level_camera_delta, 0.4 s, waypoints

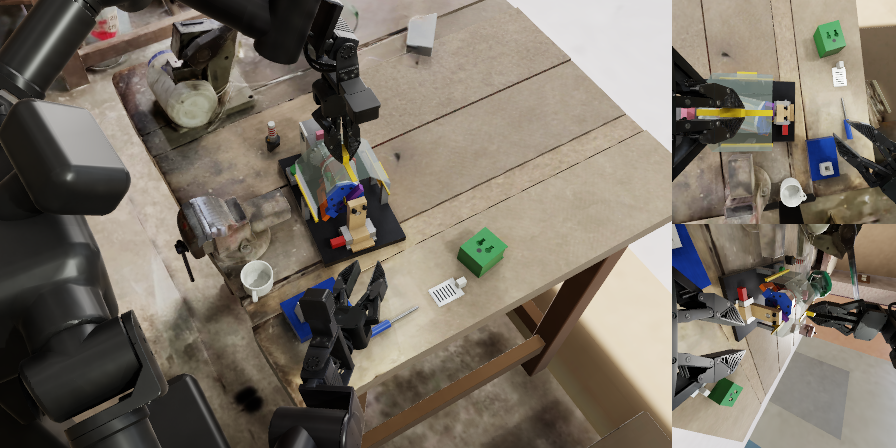R 61 1099 619, 32 22 92, 91 -33 -24, 36. L 18 1030 831, 6 99 -16, -93 0 -37, 12. Camera 1211, 0 84 55, 100 0 0

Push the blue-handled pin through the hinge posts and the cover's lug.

R490515465492534535501 L500500500500500500488
